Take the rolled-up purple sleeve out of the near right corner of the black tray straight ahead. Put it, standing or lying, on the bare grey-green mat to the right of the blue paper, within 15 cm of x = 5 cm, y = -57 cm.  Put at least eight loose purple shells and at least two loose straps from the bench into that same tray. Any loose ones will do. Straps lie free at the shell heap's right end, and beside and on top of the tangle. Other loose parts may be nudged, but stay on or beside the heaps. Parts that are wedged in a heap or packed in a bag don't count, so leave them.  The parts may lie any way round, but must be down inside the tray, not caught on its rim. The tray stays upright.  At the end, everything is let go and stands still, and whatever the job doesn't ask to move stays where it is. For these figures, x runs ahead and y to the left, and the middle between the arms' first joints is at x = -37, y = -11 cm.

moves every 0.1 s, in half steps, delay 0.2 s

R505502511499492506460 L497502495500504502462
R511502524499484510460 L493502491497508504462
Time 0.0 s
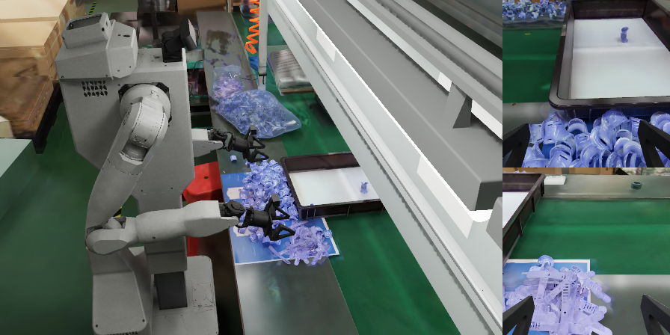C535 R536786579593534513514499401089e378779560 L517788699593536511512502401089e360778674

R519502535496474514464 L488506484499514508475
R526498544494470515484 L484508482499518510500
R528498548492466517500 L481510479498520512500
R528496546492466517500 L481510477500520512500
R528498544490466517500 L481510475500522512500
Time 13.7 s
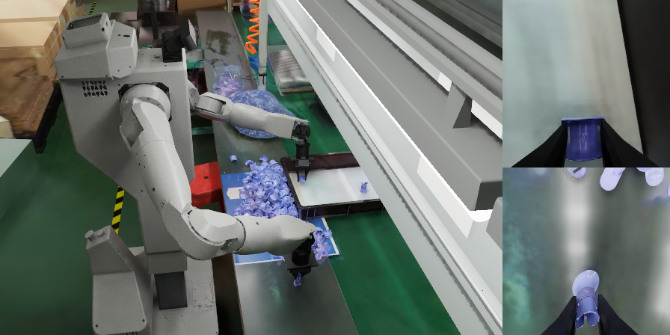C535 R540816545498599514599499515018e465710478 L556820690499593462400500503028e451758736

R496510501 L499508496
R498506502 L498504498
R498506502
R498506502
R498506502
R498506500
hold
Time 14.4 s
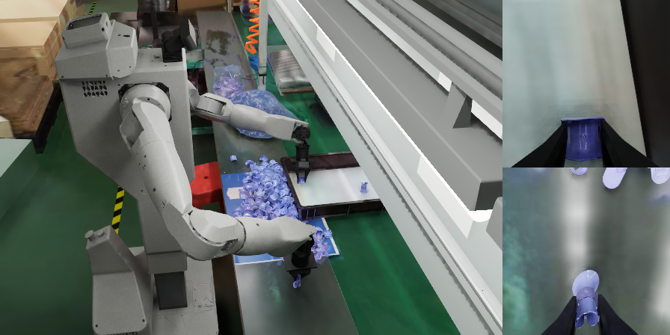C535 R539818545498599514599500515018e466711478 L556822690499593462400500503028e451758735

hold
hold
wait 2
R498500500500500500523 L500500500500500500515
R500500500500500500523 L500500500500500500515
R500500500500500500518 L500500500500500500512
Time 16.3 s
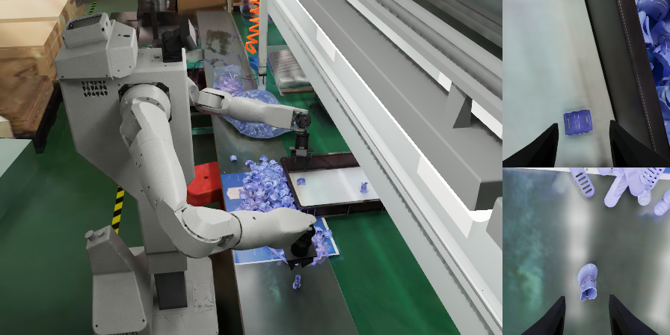C535 R538805548496598519598500522033e463707476 L552803686496593463401500512043e451754740

R489500539506482503500 L455488463502516500500
R489504539506482501500 L462484466502514498500
R489508539506482501500 L455492459500516500500
R491508537506482503500 L450498453500518500500e498488514
R490510539506482503500e514524514 L442504450502520502500e498486516
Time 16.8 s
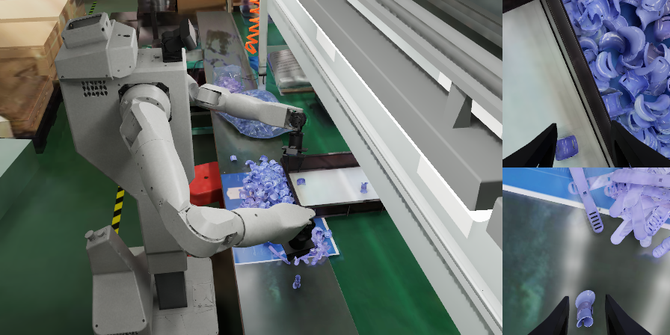C535 R535805557491597524593500537030e466708477 L543798676491593463403501525044e450751744

R494506527504490503500e507520511 L465496473502512500500
R488512525504490503500 L477490475500510498500
R482518526503486505500 L469490465500514498500
R487514533506482503500 L450500451500520498500e505492505
R492508527504488503500 L463502464500514500500e507486509
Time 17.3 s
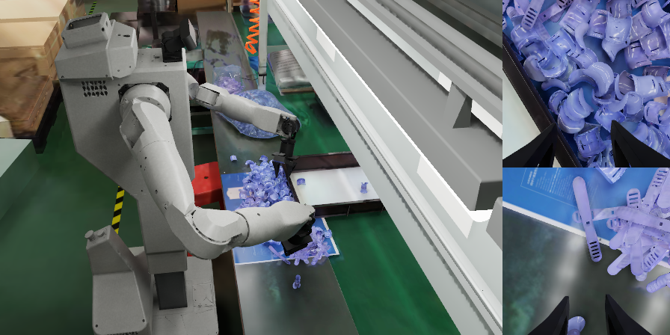C535 R533806564486595527588499548030e469712480 L531799666485593465407499537044e449750745

R492508527504488503500 L466502467500514500500
R492510527504486503500 L472498470500514498500
R492510527503486505500 L465502461500518498500
R492508527504490503500 L465506463500514500500e510494499
R495506523502492502500 L472504468500512500500e514490502
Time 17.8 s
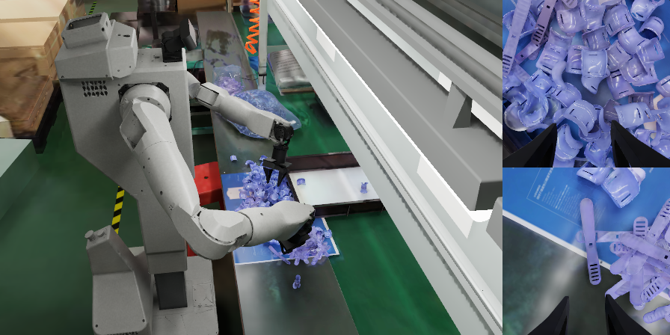C535 R531809571480594528581500558030e472715483 L521801656481593468413499550044e450750745

R496506516502492502500 L479502479500510498500
R496504512502494502500 L494492485501506496500
R498502512502494500500 L492496485500506498500
R497502508 L491500489
R499502508500496500500 L490502488500506500500e512488504
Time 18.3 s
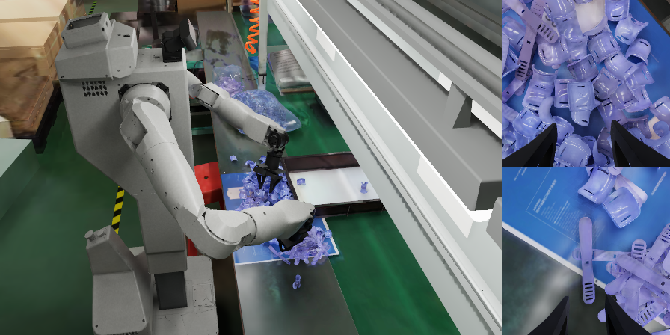C535 R529810575477593528577500564030e475717486 L514803649477593470418499558044e452750744

R499502506 L491500491e513484506
R499502508502496502500 L495496491500504498500
R497502508 L499492494500504498500
R499500506 L499496496
L500496498
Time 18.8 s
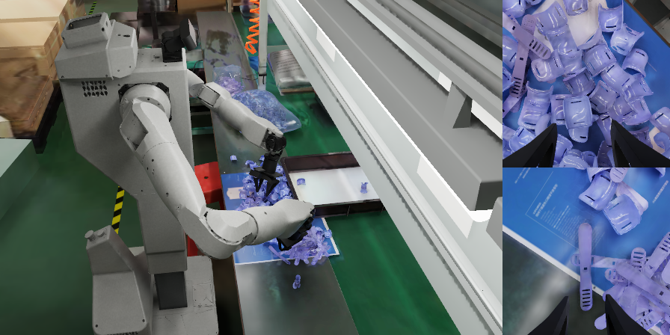C535 R529811577476593528575500566030e475718486 L511804646476593471421499561044e454749744

Le505490505
Le505490507
L506494503
L506494503
L502498502
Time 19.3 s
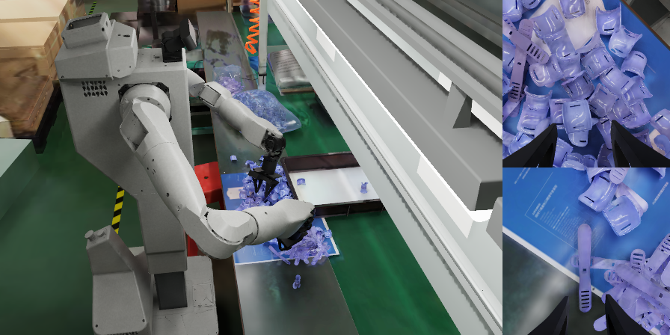C535 R529811577475593528575500567030e476718487 L510805645475593472422498563044e455748744

hold
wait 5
R498510500495498495495 L502510498500494500500
R496518501489498490495 L503518496500488500500
R494526503488498488500 L501532494500484500500
R491528509488498488500 L499542496500484500500
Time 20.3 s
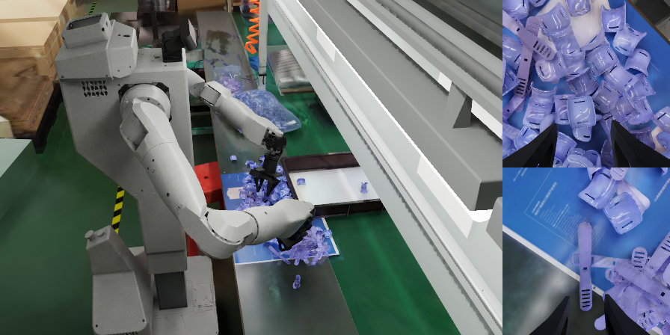C535 R529812576477594525575500566027e476719487 L512804645477593471420500561044e454748744

R493538507489500490500 L494548497500488502500
R491544507493500493500 L496546497500492502500
R493542505 L499540496
R496538499 L497534495
R501530496e493522507 L495528495
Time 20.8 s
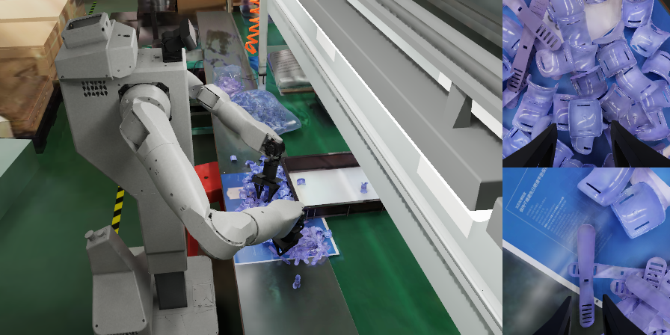C535 R527820578484597517574500567025e477721489 L513812645481593468414500552044e452751744

R502524498e493520505 L496524497
R494518499500498500474 L496514497500502500468
R494510499500498500474 L498508498500502500468
R503504505502500498486 L498504498500500500480
R504504503500500498486 L498504498500500500482
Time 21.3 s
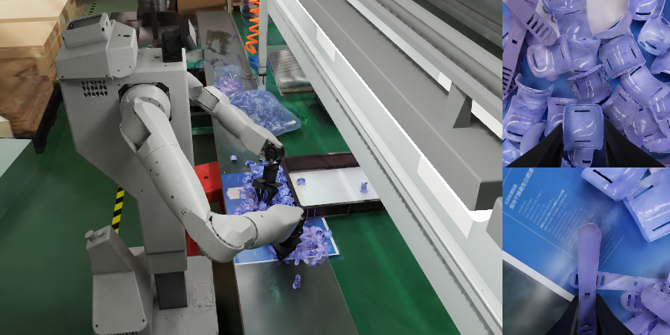C535 R527825577484597516575502567014e476725490 L513817645480593468414500551032e451752742

R502504502500500498486 L498504498500500500482
R501504504 L498504498500500500482
R503480505 L498478498
R503456505 L498454498
R502438500 L498438500
R507430495 L503432505
R511456491 L509456507
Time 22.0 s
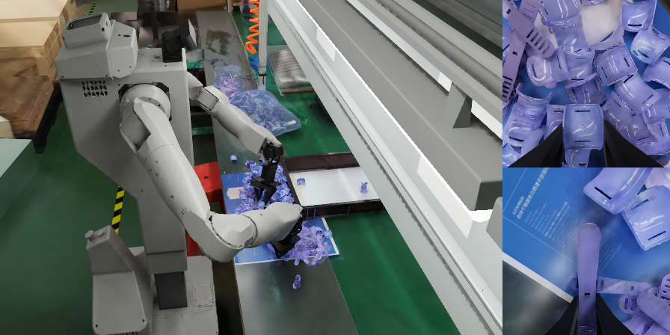C535 R525822579483597516574502567014e476724490 L511814643479592468415499552031e451752743

R507484493 L505482505
R502498498 L501498504
hold
hold
hold
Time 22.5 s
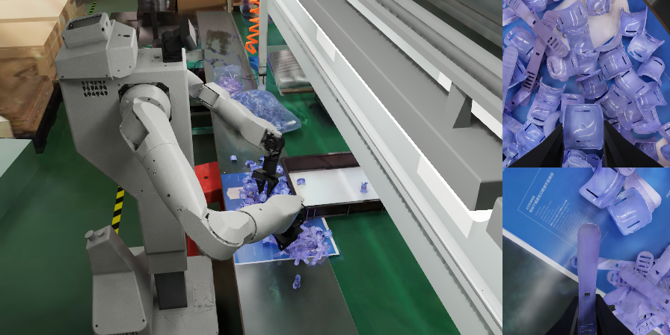C535 R527814578485598516574500567014e476720488 L513805644481593468414501552031e453749744

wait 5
R517486521502508500490 L511492508502498500490
R532474543502516500490 L522486515500494500490
R527478538502512500490 L520488513
R532472547502510498490 L524486515500494498490
R537468550502516500490 L526482518500492498490
R545464555502520500490 L534478519500492498490
R536470545504512499490 L528482516500494498490
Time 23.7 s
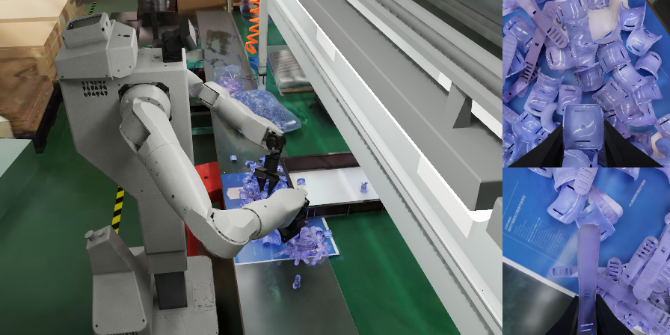C535 R531810585485597518581502558014e480722492 L514804647481593467413499549031e452748745

R534474547504512499490 L530484518500492498490
R537472552502518500490 L531480521500490498490
R545470555500522500490 L537478525500490498490
R532474549502512498490 L529482520500494498490
R533476551504512499490e522518533 L531484521500492498490
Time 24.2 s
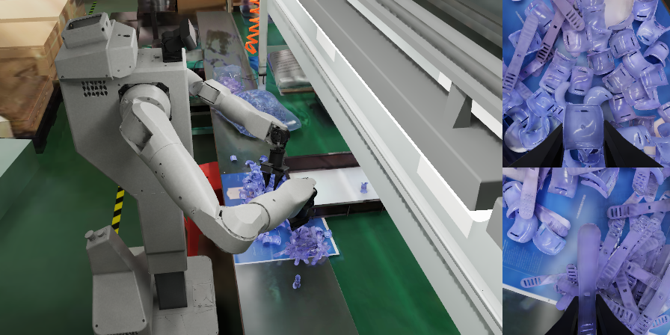C535 R540804596488597521590502544014e486725498 L520801651483593466409499542031e453747747

R539482554502518500490e524524542 L533486523500490500490
R546486561502522500490 L539486528500490500490
R526490548502512500490 L531486521500492498490
R523492550502510500490 L533486521500492498490
R537492554500516500490 L537488523500490498490
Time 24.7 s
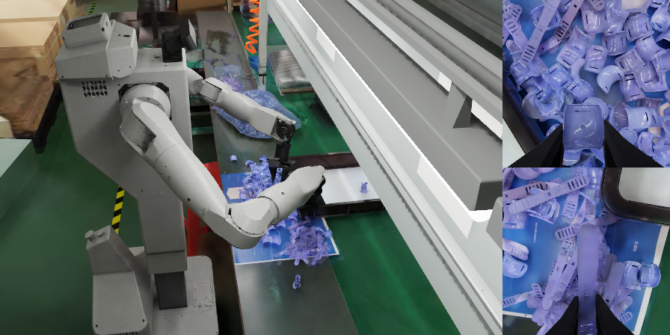C535 R550799608492597524595500531014e493729508 L527798657486593465407499536031e454745748

R547496557500520500490 L541490528500490498490
R547490571502518498490 L544488528500488498490
R545490571502518498490 L546492529500488498490
R540494562502516498490 L541494526500490498490
R542494560502518498490 L541494524500490498490e514486502
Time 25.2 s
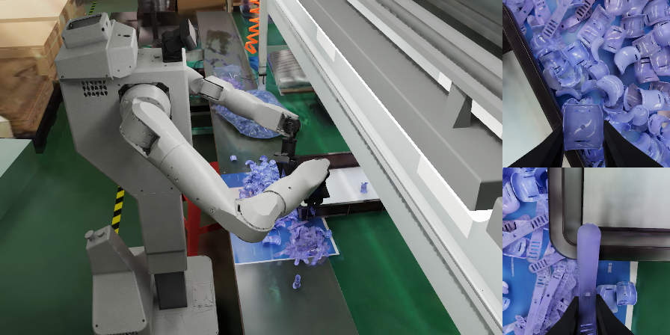C535 R558799620495597524599501516014e498733519 L535796663488593465404499528031e455743748

R544494563502520500490 L543494526500490498490e514488500
R539496554502516500490 L541490524500492498490
R534496561502514500490 L537496523500490498490
R540496562500518500490 L539500524500490498490
R536494549500514498490 L532500515498492500490
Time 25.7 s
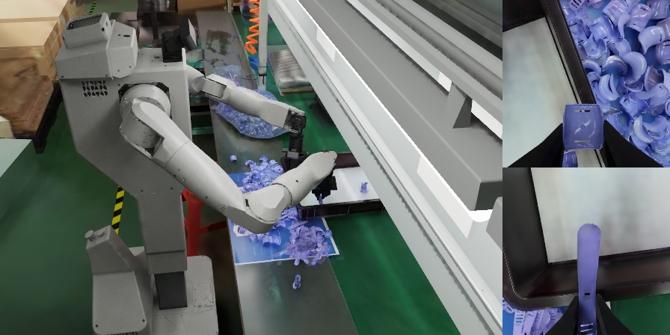C535 R567799633499597525600501501014e504737533 L544796670492593464402498519031e457741748

R532492557502514498490 L536504515498492498490
R538492562502518500490 L540510520500490498490
R533496539500514500490 L529506512500494498490
R526496542500510500490 L525514510500494498490
R542488546501514496490e544436545 L527526510498494498490
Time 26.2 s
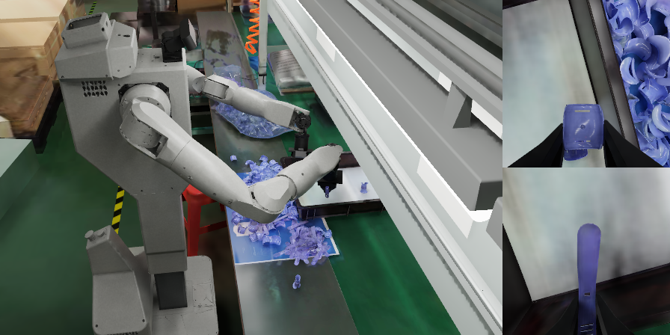C535 R576801646503597526599501486014e508737547 L551799676494593464401497511031e459742747

R559508541499520494490 L527544510498494498490
R542522546501516496490 L519552507500494498490
R519548537502512498490 L508556501
R497568524502508502490 L505552497
R492568511499506504490 L503544496500500500490
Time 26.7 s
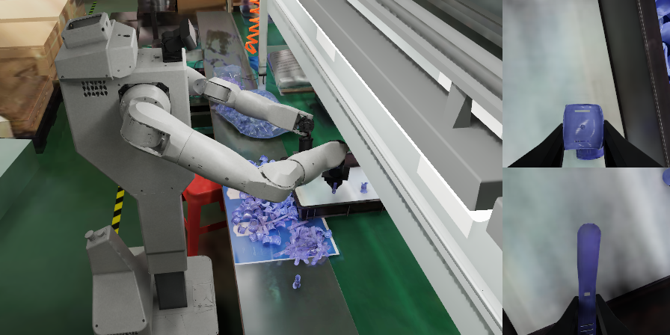C535 R586803655509596525596498473014e515729557 L557806679497593463400499505031e460744744

R499552504500506502490 L503530496
R505534505 L503520496
R505520507502504500490e505494511 L505516497
R503516508e507490509 L505514497500500498490
R505508507 L505512497
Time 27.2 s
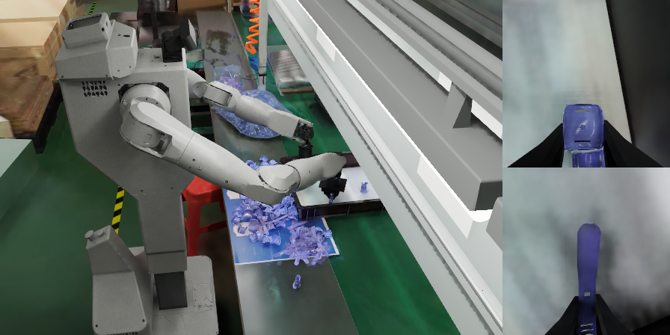C535 R584818656508597524595501468014e512736564 L557815679497593463400499504031e460747741

R509504505 L503510496
R506508503 L503508496
R504512503500502498490 L503508496
R503512505 L505510497
R499510504e503494505 L503506496
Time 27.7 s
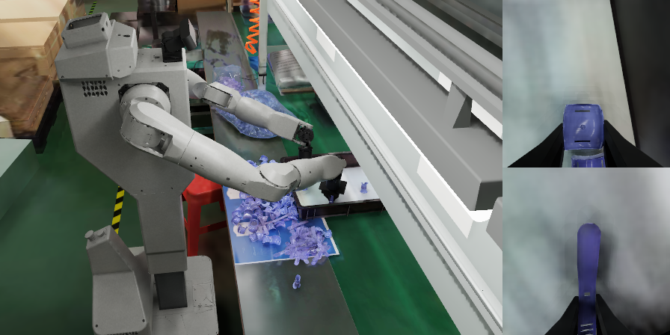C535 R585821657508597524594501467014e512735566 L557817679497593463400499504031e460747741

R499502504e506490501 L503502496
R504494503 L503500496
R510490503 L505500497
R508494501 L505500497
R506494503 L503498496
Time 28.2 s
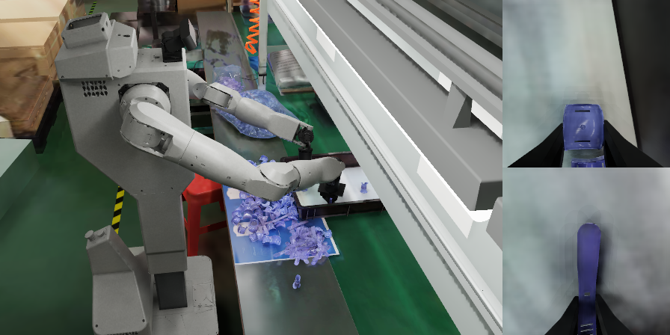C535 R584824657508597524594501466014e512735566 L557819679497593463400499504031e460748740

R504494503 L503498496
R504496503
hold
hold
hold
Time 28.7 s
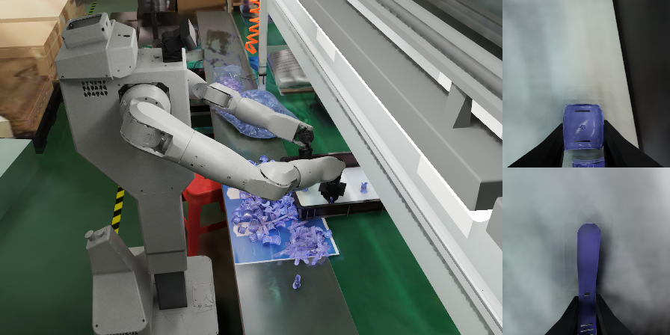C535 R584823657508597524594501466014e512735566 L557819679498593463400499504031e460748740

hold
R500500500500500500514 L500500502500498500514
R500500500500500500514 L500500500500498500514
R500500500500500500513 L500500500500498500512
hold
hold
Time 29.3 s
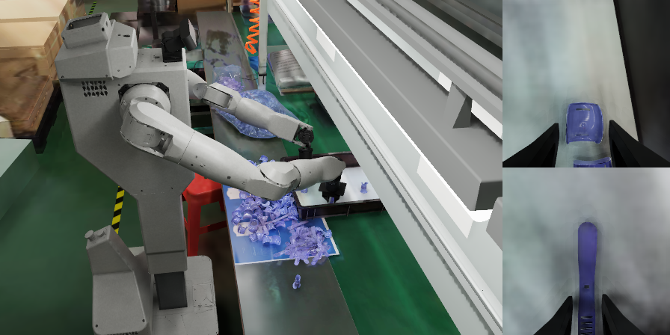C535 R584823657508597524594500466025e512735567 L557819678498593463400499504042e460748740

hold
hold
R498482498 L498470500500504500500
R498464498 L496440499500508500500
R500442498502498500500 L488416496502514500500
R507432491502496500500 L488404498505516497500
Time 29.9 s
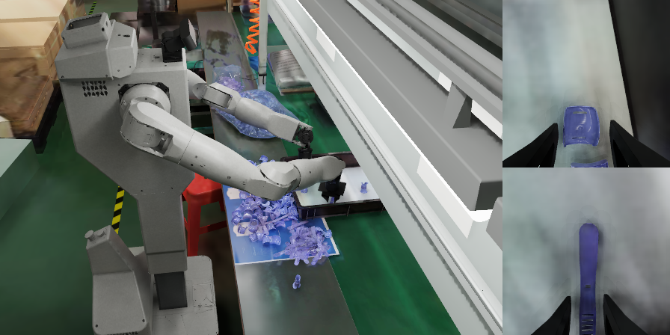C535 R584822658508597524594500467027e513734566 L555817677497593463400499506043e460747741

R506430483502496500500 L471418488505520497500
R505432478500496498500 L454442479505524497500
R498444469502492498495e517452452 L439472475504526499494
R495454461502488500495e514450445 L427494472504526501494
R503466464500492500500 L450502483504518501495
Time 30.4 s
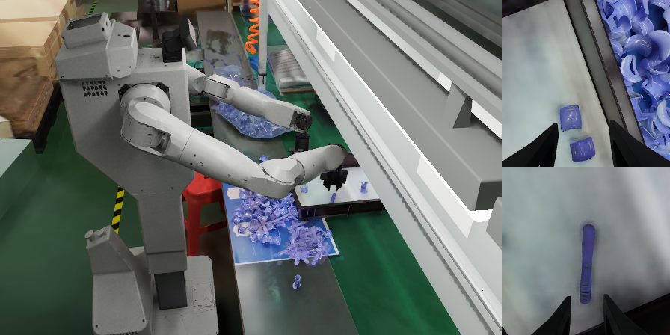C535 R584806657508596526596500471026e516727559 L549798673493594466402500522042e460741747

R508474459503492496500 L452502483504518499500
R499484451502488498500 L444500478504520499500
R488490456502488500500 L446498478502520498500
R497496447502490498500 L443506476502522498500
R498498445502486498500 L439508475504524499500
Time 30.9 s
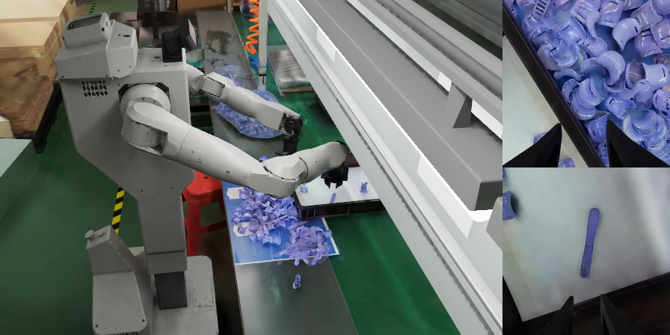C535 R582799649505595530598501481022e517719548 L535798667488595471408500539037e456740750

R493498447502486500500 L439508477504522499500
R498498445502488500500e484504453 L439510473504524499500
R494500445504486501500e480510453 L437512473504526499500
R490508444504486501500 L437514473504526499500
R483522435502486502500 L437516471502528498500
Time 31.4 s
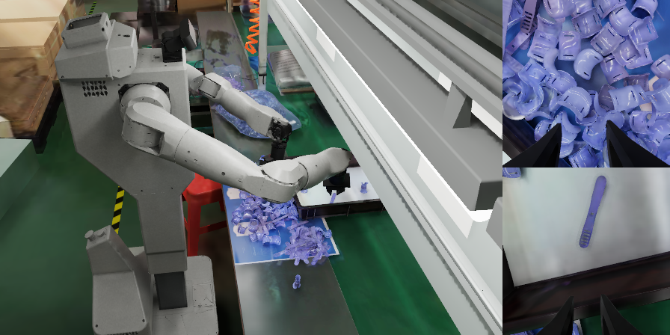C535 R582797638503595532600499494022e516717538 L520800660484596477417500556037e454741751

R485522433502484500500 L435518471505528497500e502496502
R492514440502484500500e474520458 L439516471505526497500e504496501
R492520442502486500500e471530464 L441512472503526496500
R489532450504488503500 L455506474501524494500
R479542451501490504500 L457510476503522496500
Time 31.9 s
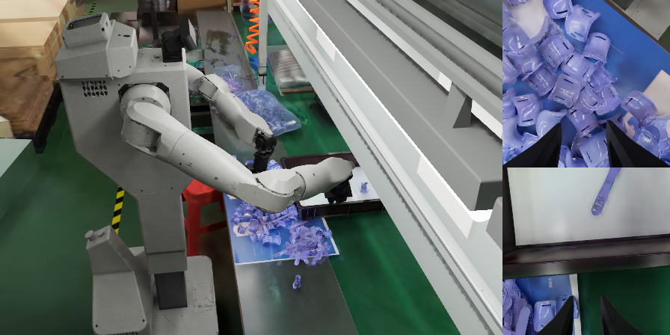C535 R580799624498594535600499509022e511717528 L502806653480597484433498574037e453742751

R487530462500492502500 L461510478502518498500
R496518471500494502500 L472506484500514498500
R499514480502496500500e485522492 L477504489500512498500e510494499
R499512482502496500500e485524492 L479504491500510498500e512490500
R490518484 L483504492502508498500
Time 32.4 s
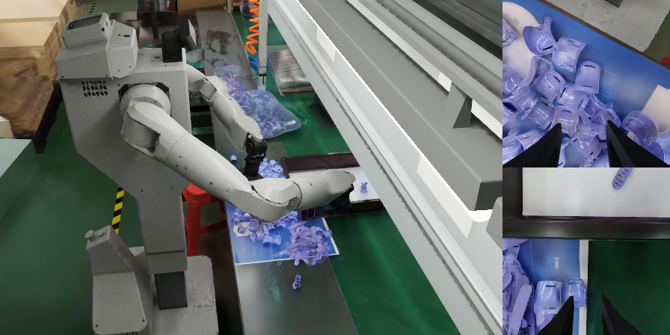C535 R578806616494593536599500517022e508721523 L494808648481597488445499583037e453743750

R483526479 L497498494500506498500
R492520483500498502500 L497498494500506498500
R498512486 L491500493500508498500
R498512486500498500500 L489502492500508498500
R496510487 L489502492500506498500
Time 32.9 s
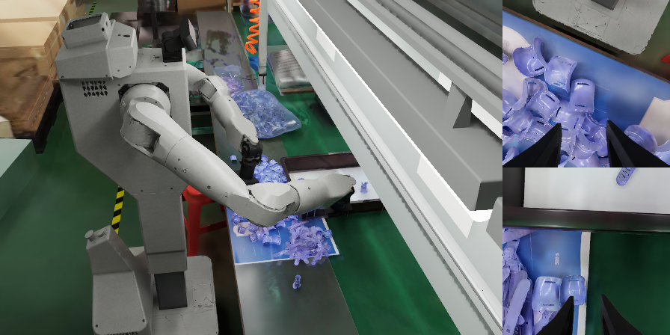C535 R577807614493592537598500520022e506723522 L490809646481598490450499586037e454743749

R497506490 L496500497e510492499
R497506492 Le510490501
R497506494 L506496501
R497506495 L508494499
R497506495 L506496501
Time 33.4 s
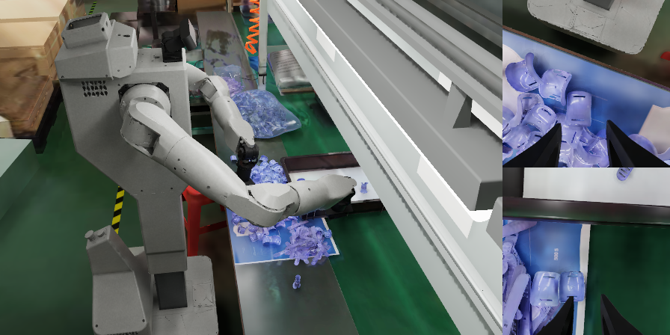C535 R577808613493592538598499520022e506723522 L487810646481598491453499588037e455742749

R497504495 L504498501
hold
hold
hold
hold
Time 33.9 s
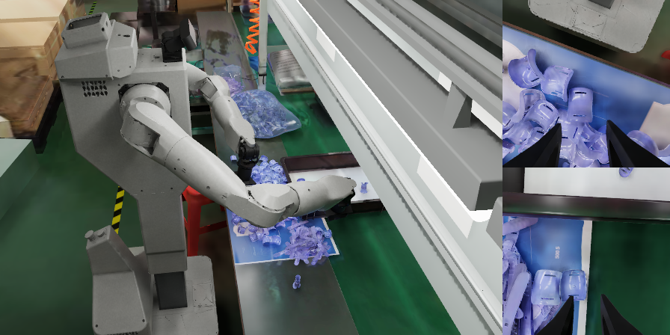C535 R577808612493593537598500520022e505724522 L488810646481598491453499588037e455742749

hold
R500520502 L500510498503500494500
R497540504500498502500 L501520496508500487500
R496554501 L501534494510500483500
R491558509 L493542489508502485500
R495546509e491534521 L497542492503502490500
R497538508e491532519 L494544497
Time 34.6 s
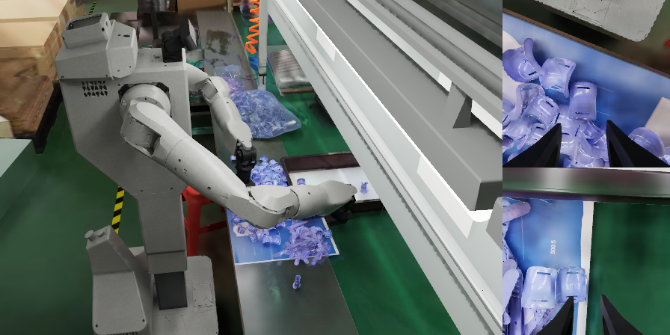C535 R577816611492593537598501521022e505726524 L489813645491599496453499588037e456743748

R497532504 L496536501
R496526501 L496530501e481524489
R499512504500500500477 L496516499502500500475e483520492
R501502506500500498477 L490512497502500500475
R503500506500500498490 L491506495500502500486
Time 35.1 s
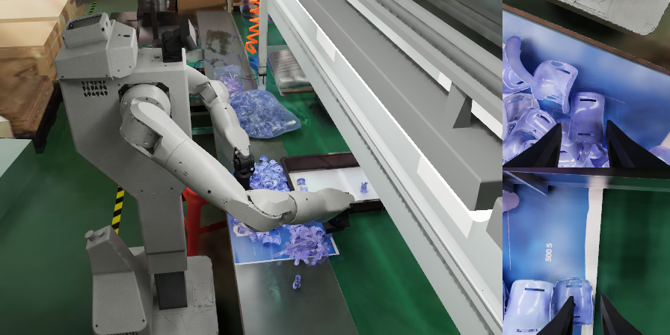C535 R576824611491593537598501521016e504732527 L490821645494600497452499588032e454746746

R495504503 L495506495500502500485
R495504503 L496504497500500500486
R495504505 L494504497
R495472503 L496480497
R495442503 L496454497
R500420502 L500436500
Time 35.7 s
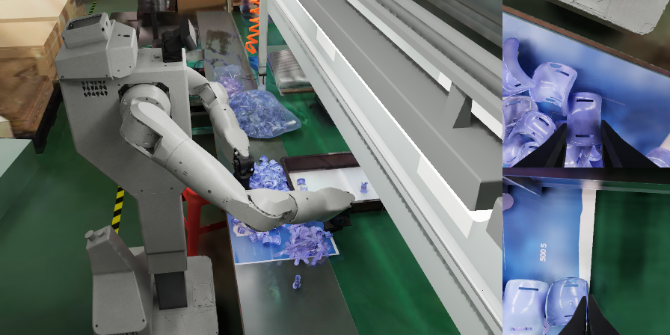C535 R577823612493593537598500520001e504731526 L489821645494600498453499588027e454747746

R496406501 L504430501
R500434500 L514454504
R511472495 L507482507
R507496493 L503498506
R501502494 L499500506
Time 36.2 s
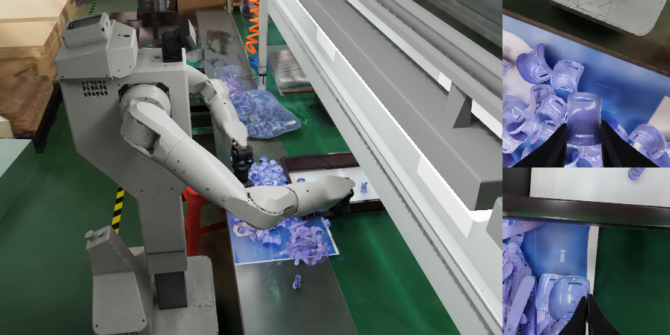C535 R576809613491593537597500522002e505726522 L489810643495600497453501588027e455745747

R503500494 L499500506
R505496497 L499500504
R505496497
R502496498
hold
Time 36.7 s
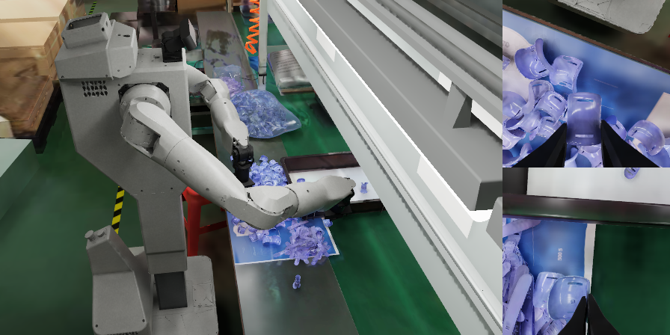C535 R576809613492593537598500522002e505726522 L489810644495600497453500588027e455744747

hold
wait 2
R499490506 L518492515497492506490
R496480512 L539486528495482509490
R495472520 L561480543493474507490
R495468523500502500498 L564480547493474507490
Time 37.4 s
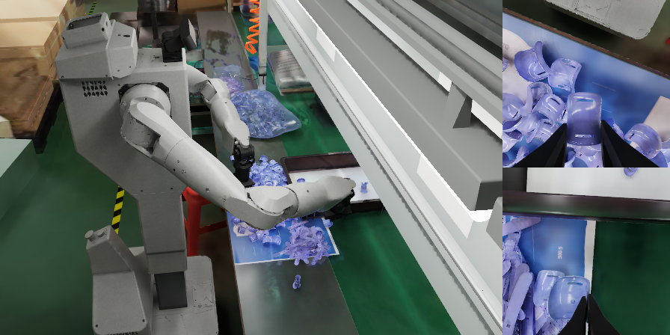C535 R576809613492593536598501521002e505725522 L489809645490599496450499586027e455744748

R497470522 L555480540495478507490
R496472528 L557480538495478507490
R491472533 L559478539491474509490
R491472533500500498498 L556480536491476507490
R488474541502502498498 L557482542493476505490e501476518
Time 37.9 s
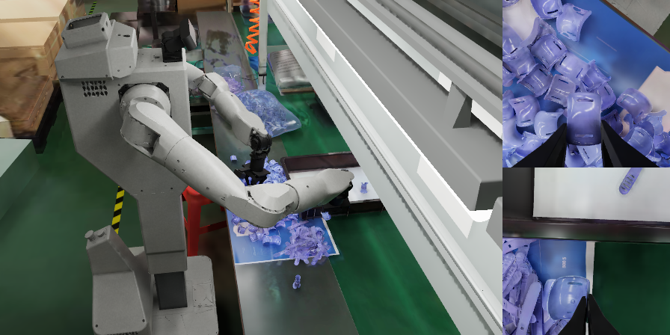C535 R575803617492593536598501519002e506724522 L503805654483598487433498574027e453740752

R488478545 L559480541491476507490e502476516
R488484541 L558478536491478505490
R488488543500500500498 L563478541494476503490
R489488547 L561482541494474503490
R489488547502502498498 L559484539492476503490
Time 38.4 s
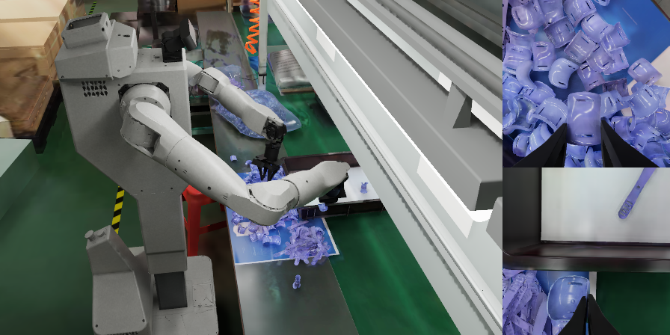C535 R572799624493593536599501517002e507724524 L516800663481595476419498558027e453736755

R487492549e503518525 L563486541494476501490
R485496546500502500498 L563490543496476501490
R482506542 L561492541496476501490
R479510546500500502498 L563492541498476500490
R481510546 L567494542500476498490
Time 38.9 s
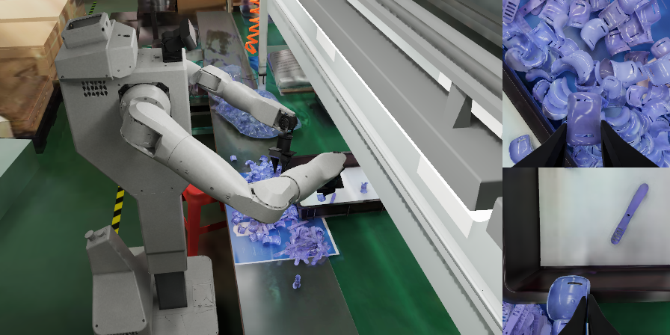C535 R571795634495593537599500514002e508726529 L530797673484593467408498540027e453735756

R484508542500502500498 L562496535500478498490
R484514542 L562496533498478498490
R484522542500502500498 L564496533498478498490
R487522539 L554496530500482498490
R485532534 L558496532500480498490
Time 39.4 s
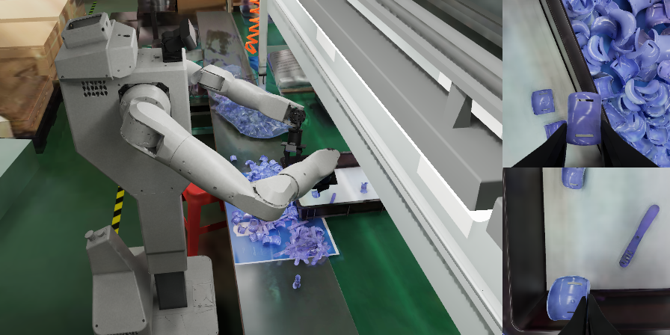C535 R567798643495593536599500513002e509729535 L544797684491593464402498520027e455734756

R488540529502502500498 L562496533500478498490e517510480
R493534519 L553498526500482498490e515512482
R490542515 L547514523500482498490
R494548511 L549532527500480500490
R497538510 L536530517500484500490
